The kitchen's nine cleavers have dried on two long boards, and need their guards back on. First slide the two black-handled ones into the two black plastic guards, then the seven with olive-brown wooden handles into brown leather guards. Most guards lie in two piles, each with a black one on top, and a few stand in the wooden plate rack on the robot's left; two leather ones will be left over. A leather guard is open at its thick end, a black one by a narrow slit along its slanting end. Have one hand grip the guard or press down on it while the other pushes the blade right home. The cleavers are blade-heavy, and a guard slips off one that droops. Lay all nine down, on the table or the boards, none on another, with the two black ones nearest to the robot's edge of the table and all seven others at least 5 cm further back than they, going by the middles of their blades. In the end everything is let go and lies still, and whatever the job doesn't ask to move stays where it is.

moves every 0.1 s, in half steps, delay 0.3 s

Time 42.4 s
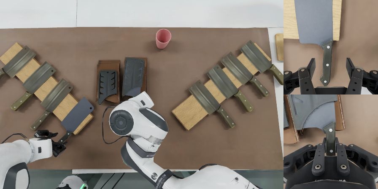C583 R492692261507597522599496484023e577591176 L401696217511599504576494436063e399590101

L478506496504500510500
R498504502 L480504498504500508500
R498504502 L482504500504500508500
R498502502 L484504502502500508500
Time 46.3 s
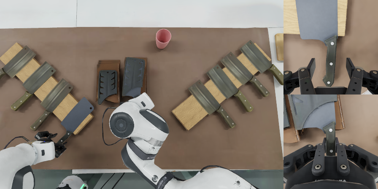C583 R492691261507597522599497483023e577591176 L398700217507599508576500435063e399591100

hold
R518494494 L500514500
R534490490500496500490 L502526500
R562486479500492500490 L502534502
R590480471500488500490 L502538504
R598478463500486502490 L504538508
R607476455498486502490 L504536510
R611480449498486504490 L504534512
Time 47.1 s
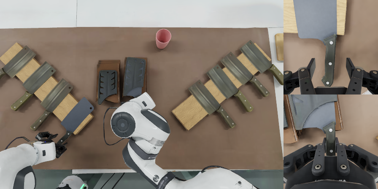C583 R497691261507597522599496486023e580589172 L398703216506599508576500435063e399591100

R615484447500484504490 L504532512
R593488455500488504490 L504528510
R595492455502488502490 L506526510
R595494453500488504490 L506526510
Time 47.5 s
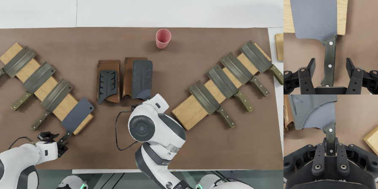C583 R509689257506597522600496492023e584585165 L398706216506599508576501435063e399590102

R603494453500486504490 L506526510
R588492459500488504490 L504524508
R592492459502488504490 L504520508
R591492457502486506490 L504518508
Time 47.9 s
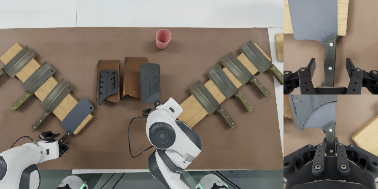C583 R520690253505598521600495498023e589582155 L398707216506600508576501435063e399589103

R601496453502486506490 L504516510
R586494459502490506490 L504516510
R587494457502490504490 L504516508
R587494455502488506490 L504516508
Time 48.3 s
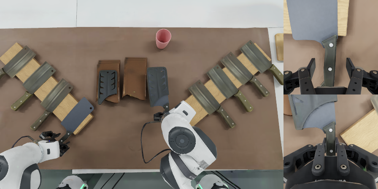C583 R534690249503598521600495505023e593580145 L398708216506600508576501435063e399589104

R595494453502486506490 L504516508
R580494459504488506490 L504516508
R579494457504488506490 L504516508
R581494453504486508490 L504514508e508488528
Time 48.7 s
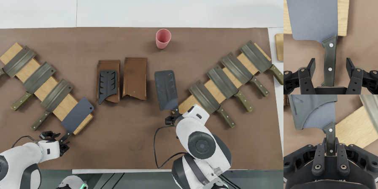C583 R546690246503598520599495511023e597580137 L398708216506600508576501435063e399589105

R589496451502484508490 L506510506e510490522
R571494457502488508490 L506504504
R571494455504488508490 L502498504
R573494453504486508490 L500496506
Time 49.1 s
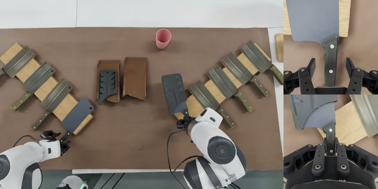C583 R558691242502598520598495517023e602581130 L398710217505600508576501435063e399588106

R583496451504484508490 L500494506
R567496457504488508490 L500494506
R571494455504488508490 L500494506
R575494455504488508490 L500494506
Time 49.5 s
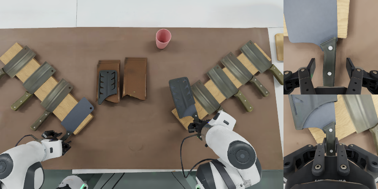C583 R569691239500598520597495522023e606583123 L398710217505600507576501434063e399587107

R589496453504486506490 L500494506
R573496457504488506490 L498494504
R577494455504488504490 L498494504
R579494453504486502490 L498496504
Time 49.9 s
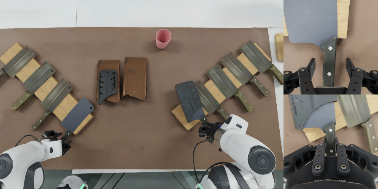C583 R579692236497598519596497527023e609585117 L399710217506600507577500436063e399587107

R589496451504484502490 L500496502
R571496457506486504490
R571496455506486504490
R571496453506486504490
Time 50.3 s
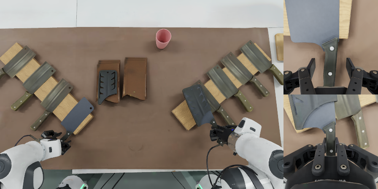C583 R591692232496598518595498532023e612587110 L398710217506600508577500436063e400587107

R577496453506484504490
R564496459506486504490
R554494461506488506490
R544496463506488504490 Le512500502
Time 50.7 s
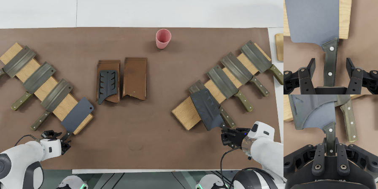C583 R603693228495598518593498538023e613591104 L398710217506599508577500436063e400587107

R538496466506490504490 Le512500502
R532496470506490504490
R524496472506492504490
R518494474506492504490
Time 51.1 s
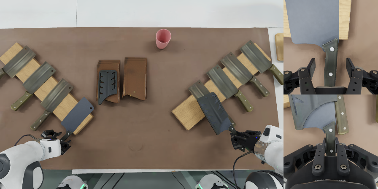C583 R612693225494598517591498542023e613593100 L399710218507599508576500435063e400587108

R514494476506492504490
R512494476506492504490
R510494478506494504490e507534454
R510494478506494504490e507534454
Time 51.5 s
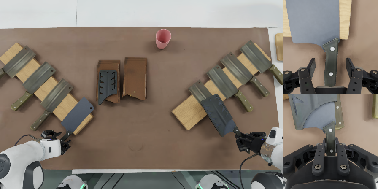C583 R616694223494598517590498544023e613594098 L398710217506599508576500435063e401587108

R504492480506494506490
R496490482506494506490
R490490484506494506490
R488490486506494504490
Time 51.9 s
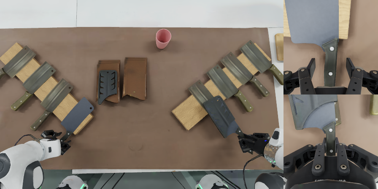C583 R620694222493598517590498545023e613595097 L398710217507599508576500435063e401587108

R488490486506494504490
R488490486506494504490
R488490486506496504490
R486490488506496504490
R488490488506496504490
R486490488506496504490
R486490488506496504490
R486490488506496504490
R486490488506496504490
R486490488506496504490
R488490488506496504490
R518492482506492504490
R550494477506490504490
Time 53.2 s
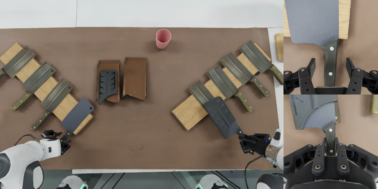C583 R620694221493598516589499545023e613596096 L398710217507599508576500435063e401587108

R580496473504488504490
R570496477504492502490
R574496479504492502490
R580492479502490500490
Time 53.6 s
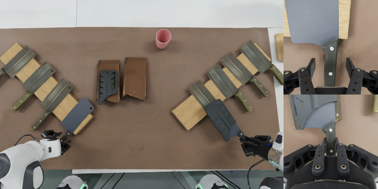C583 R624694218491598517587499550023e613598093 L398710217507599508576500435063e401587108

R592492477502488500490
R578492483502492500490
R582492481500492500490
R588496479500490500490
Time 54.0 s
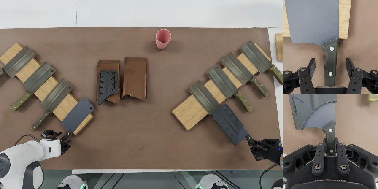C583 R634695214489598518583500555023e612600090 L398710217507599508576500435063e401587108

R600496475498488498490e516492514
R586498481498492498490e516490516
R588500481496492498490
R592500481496490498490
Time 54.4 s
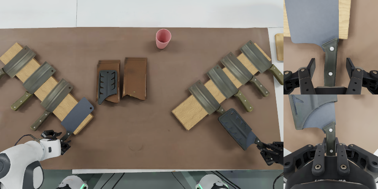C583 R645695210487597518580499560023e613601089 L398710217507599508576500435063e401587108

R604502479494488498490
R590504483494492498490
R596508483492492498490 Le510500502
R600510483492490496490 Le512500502
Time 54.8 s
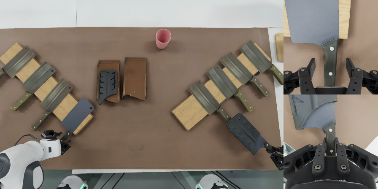C583 R657695206485597519576499565023e615602089 L398710217507599508576500435063e401587108

R610512479490488496490
R592510483490492496490
R592522483490492496490
R592534483490492494490
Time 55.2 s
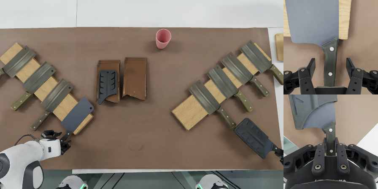C583 R666696203484597519572499569023e618601091 L399710217507599508577499436063e402588108

R584534485492494494490
R574538493492496492490
R562542499490496490490
R548544505488498486490
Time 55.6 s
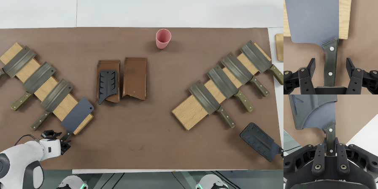C583 R676701200482597517569500573023e623599095 L398710217507599508576500436063e403588107

R538542508488500486490
R534532506488500486490
R528528504490502486490
R526524504490504486490
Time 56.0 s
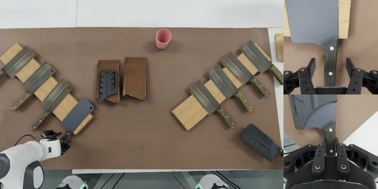C583 R678708200483597514567501574023e626597099 L398710217507599508576500435063e403588107

R522524504492504488490
R522518504492506490490
R522516504494506490490 Le510500504
R524514506494506490490 Le512500504
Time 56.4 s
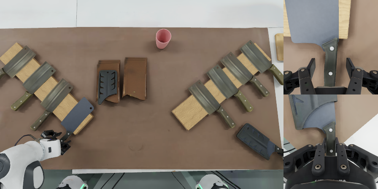C583 R678711201485598512566501575023e627595103 L398710217507599508576500435063e403588107

R524514506494508492490
R522516506494508492490
R524512506494508492490 L498500500500500500460
R526508504494506492490 L500498502500500500460
